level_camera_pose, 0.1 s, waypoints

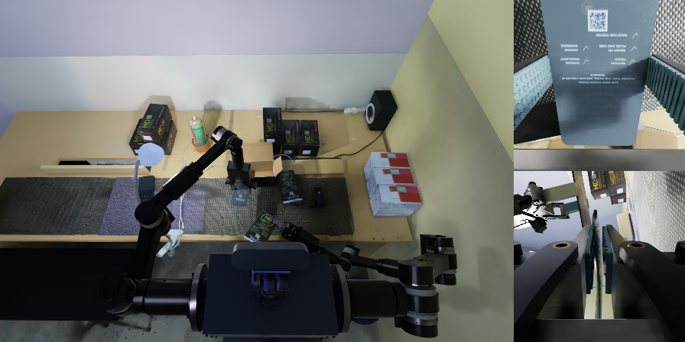R 66 1206 469, -84 -10 53, -21 97 -14, 6. L -90 1155 616, 0 100 0, -98 0 20, 73. Camera 1300, -1 85 53, 100 2 0
R517801367416490553479597486006 L478789404500600500402500520073

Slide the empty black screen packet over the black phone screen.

R510800368414490549481597486005 L478789404501600500402501519069
